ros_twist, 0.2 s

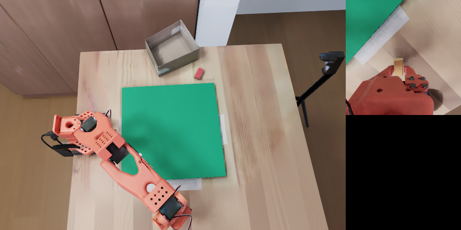R 190 -204 38, 1 -1 -100, 72 -69 1, 14. Camera 184 -202 664, 2 35 -94, 100 -5 0

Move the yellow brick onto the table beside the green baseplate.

twist: {linear: {x: -0.002, y: -0.007, z: -0.028}, angular: {x: -0.03, y: -0.02, z: -0.03}}
gripper: {position: 0.000}
